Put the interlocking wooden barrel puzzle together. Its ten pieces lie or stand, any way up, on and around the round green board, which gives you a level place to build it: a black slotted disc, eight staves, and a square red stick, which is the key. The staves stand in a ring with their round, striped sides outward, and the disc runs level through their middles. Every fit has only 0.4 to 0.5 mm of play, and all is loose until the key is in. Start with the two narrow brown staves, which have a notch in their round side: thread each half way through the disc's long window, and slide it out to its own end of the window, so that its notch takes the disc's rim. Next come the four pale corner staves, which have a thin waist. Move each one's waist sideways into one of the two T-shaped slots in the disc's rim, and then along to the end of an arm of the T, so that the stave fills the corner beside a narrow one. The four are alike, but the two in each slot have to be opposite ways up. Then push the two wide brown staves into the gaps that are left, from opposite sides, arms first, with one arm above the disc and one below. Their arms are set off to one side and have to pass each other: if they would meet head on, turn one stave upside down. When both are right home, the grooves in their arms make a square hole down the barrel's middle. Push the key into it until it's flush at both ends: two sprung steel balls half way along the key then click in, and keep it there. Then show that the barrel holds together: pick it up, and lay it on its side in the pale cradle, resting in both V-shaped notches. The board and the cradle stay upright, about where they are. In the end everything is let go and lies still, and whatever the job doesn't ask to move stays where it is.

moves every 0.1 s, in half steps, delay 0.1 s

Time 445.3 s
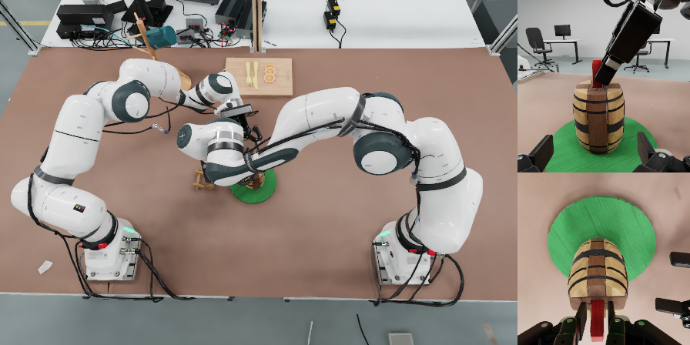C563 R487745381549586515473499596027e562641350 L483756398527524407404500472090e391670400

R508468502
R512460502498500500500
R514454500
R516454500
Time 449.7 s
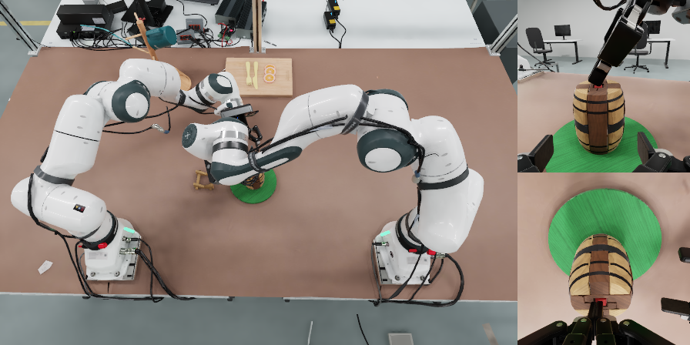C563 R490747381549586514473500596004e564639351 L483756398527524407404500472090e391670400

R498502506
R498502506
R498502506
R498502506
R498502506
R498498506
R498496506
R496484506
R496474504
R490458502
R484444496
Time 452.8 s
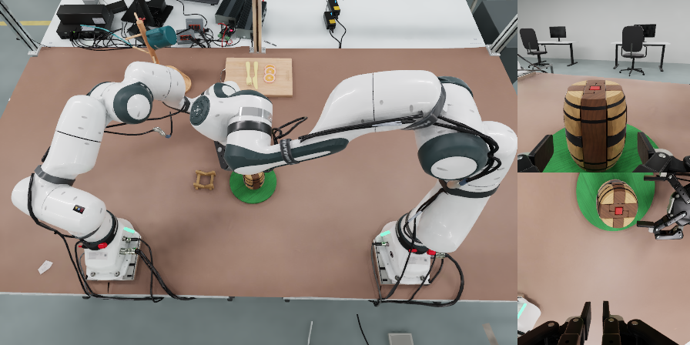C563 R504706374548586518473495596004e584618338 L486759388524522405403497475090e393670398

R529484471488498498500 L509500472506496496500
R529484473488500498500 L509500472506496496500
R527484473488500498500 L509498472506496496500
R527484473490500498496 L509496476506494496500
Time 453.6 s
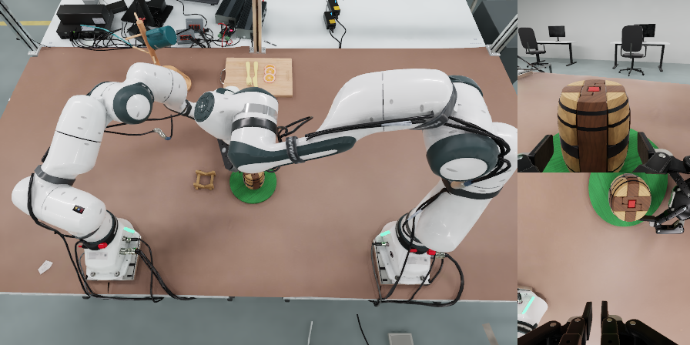C563 R508704371548586514472500596016e587616336 L487761384523522405403497476090e394669398

R498504500500500500486 L506494490506496496500
R496506502500500500486 L506492490506496496500
R494504502 L506492490506496496500
R492504502 L502494488504496496500
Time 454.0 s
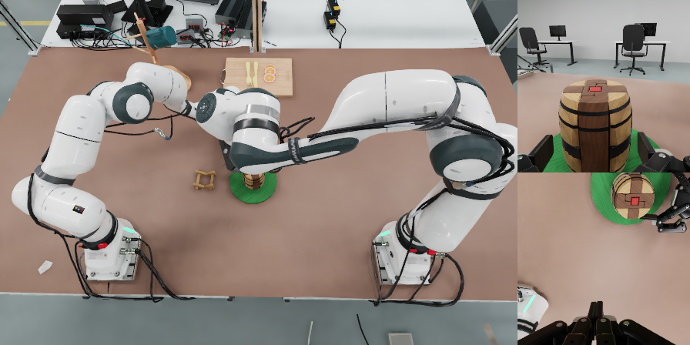C563 R509704370549586514472500596004e588616336 L488760384525523406403499474090e394668398

R492504502 L496498486
R492504502 L494502488
R492504502 L492504492
R492504502 L496504498
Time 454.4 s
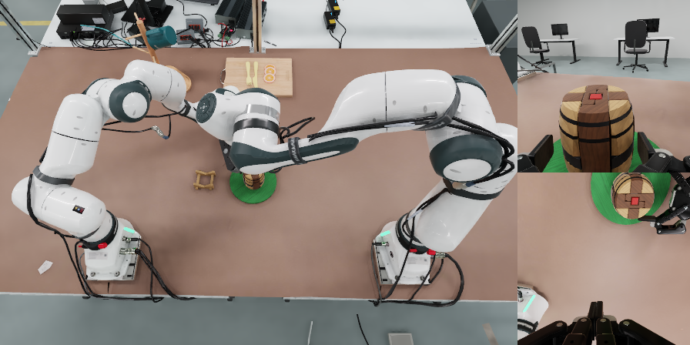C563 R509704370549586514472500596004e588616336 L488759382526525407404500474090e393665397

R494502502 L498504502
R494502502 L500502504
R496502502 L502500504
R496500502 L504500504
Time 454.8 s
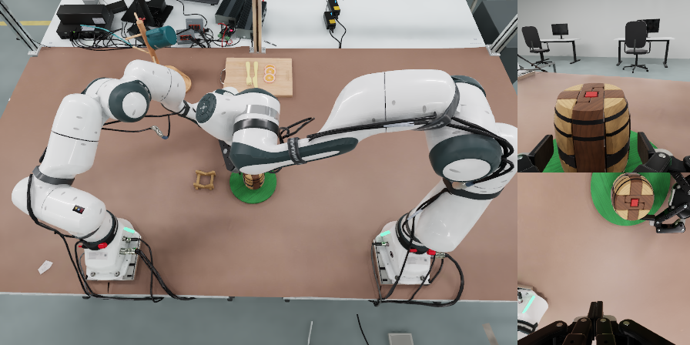C563 R509704370548586514472500596004e588616336 L487760382526524407404500473090e393665397

R496498502 L504498502
R496496502 L504498502
R496496502 L504500502
R498498502 L504500502
L502500502
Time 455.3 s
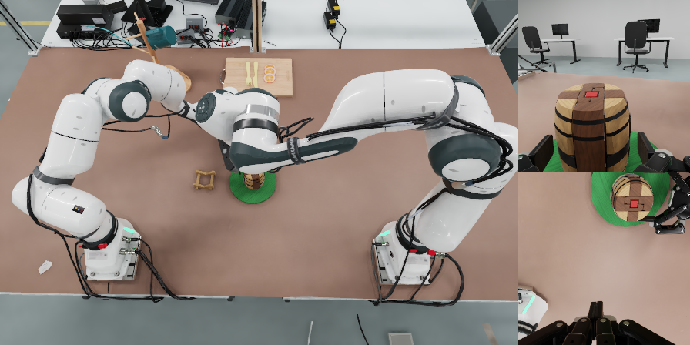C563 R508704370548587514472500596004e587616336 L487760382526524407404500473090e393665397

L502500502
hold
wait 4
L502500498
L502500496
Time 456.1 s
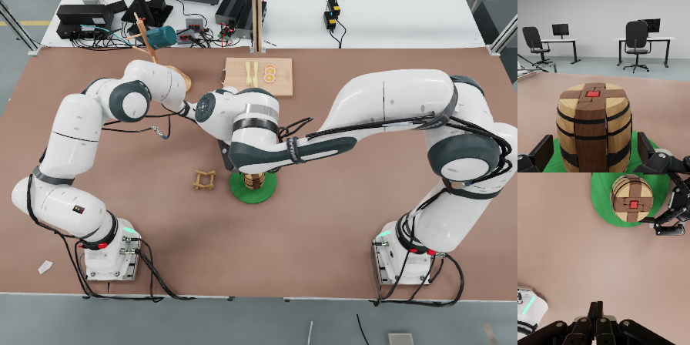C563 R508704370548587514472500596004e587616336 L488760382526524407404500473090e393665397

L502500492
L502502490
L502502488
L502504488
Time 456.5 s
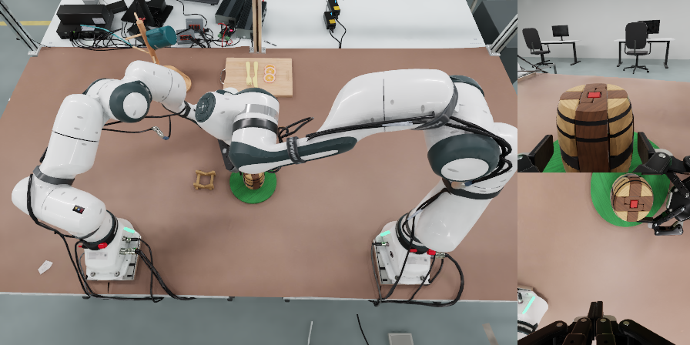C563 R508704370548587514472501596004e587616336 L488760381526524406404500473090e393666397

L502504486
L502506486
L502506484
L502506482
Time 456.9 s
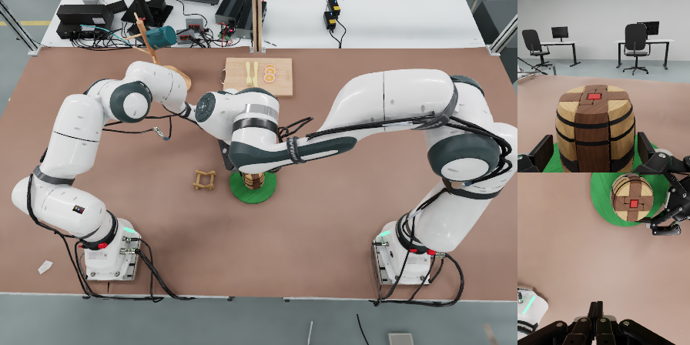C563 R508704370548587514472501596004e587616336 L489760380526523406404500474090e394666397

L502508482
L502508482
L504510482
L504510482
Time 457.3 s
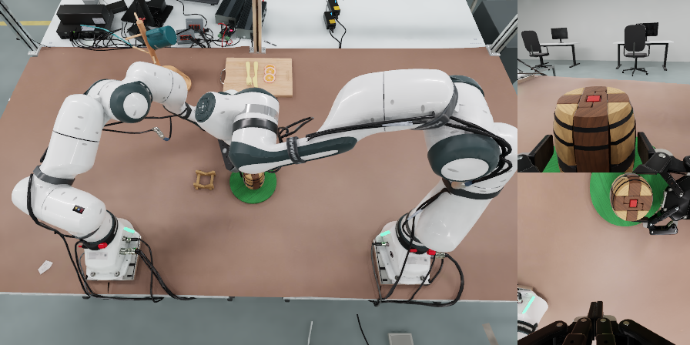C563 R508704370548586514472500596004e587616336 L489760379525522406403500474090e394666397

L504510484
L502508486
L502508490
L500506490
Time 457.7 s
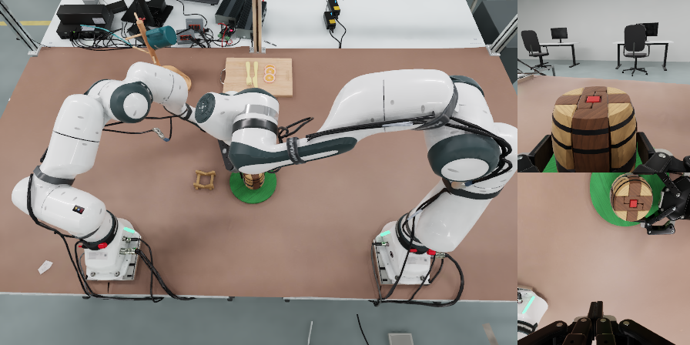C563 R508704370548586514472500596004e587616336 L489761378525522406403500474090e394666397

L500506492
L500506492
L500504492
L498502494
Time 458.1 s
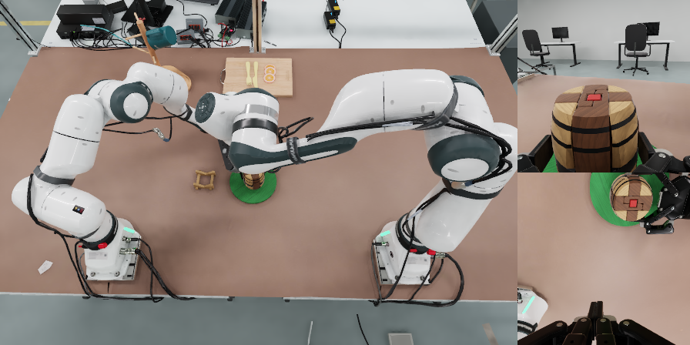C563 R508704370548586514472500596004e587616336 L489761377526522406404500473090e394666397

L496498496
L496496500
L494496502
L496498502
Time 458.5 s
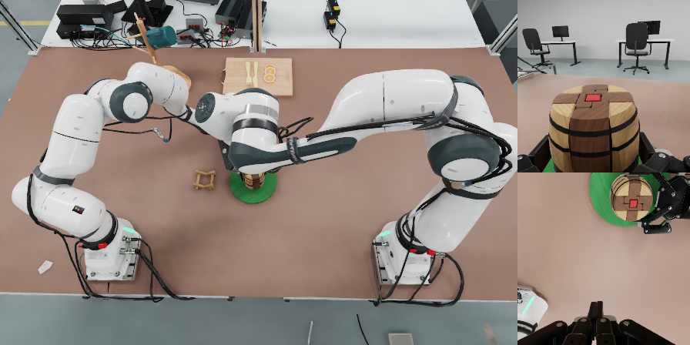C563 R508704370548586514472500596004e587616336 L490761376526524406404500473090e394665396

L496500502
hold
hold
hold
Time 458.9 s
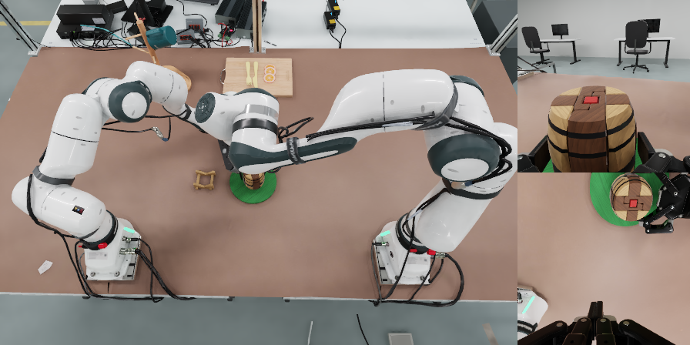C563 R508704370548586514472500596004e587616336 L489761377526524407404500473090e394664396

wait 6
L502502500
hold
hold
hold
hold
hold
L502502500500502500460
L502502500500502500460
L502502500500502500460
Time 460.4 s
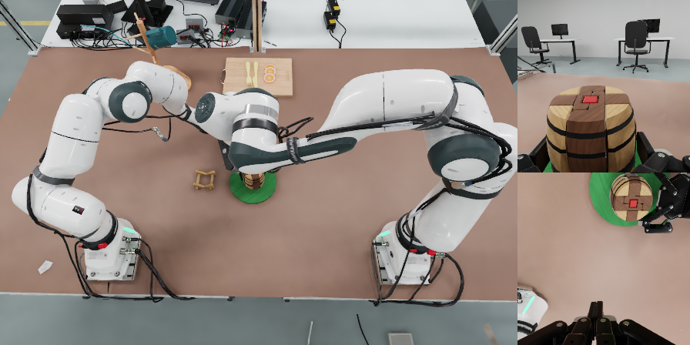C563 R508704370548586514472500596004e587616336 L489761376526524406404500473084e394664396

L502502500500502500460
L502502500500502500460
L502502500500502500460
hold
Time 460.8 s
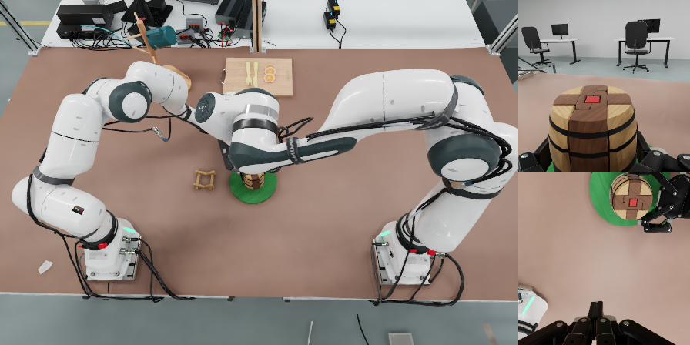C563 R508704370548586514472500596004e587616336 L489761376526524406404500473084e394664396

hold
hold
hold
L498496500
L498490500
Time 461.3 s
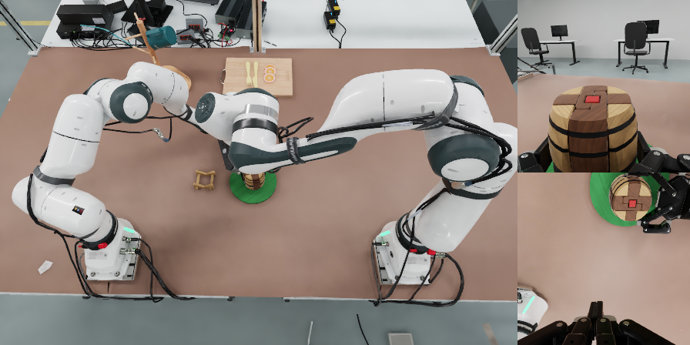C563 R508704370548586514472500596004e587616336 L490761376526524406404500474084e395665396

L498476500
L496462502
L488452502508500502490
L478444503514500502490
L462444503528500501490
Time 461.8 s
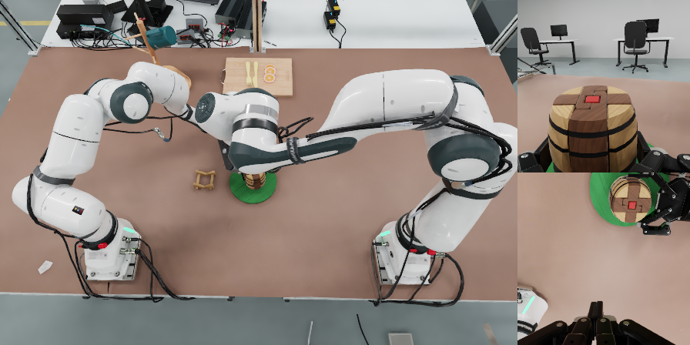C563 R508704370548586514472500596004e587616336 L490761377526525407403501474084e395663395

L442446500540502503490
L424452496548502503490
L410454494552502505490
L402458495554502505490
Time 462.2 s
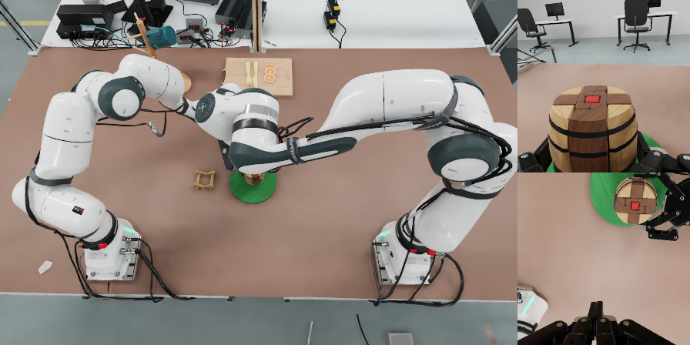C563 R508704370548586514472500596004e587616336 L489757379526540412403506475084e393652391

L396464495556504505490
L394468497556504505490
L394470497556504507490
L396472497556504507490
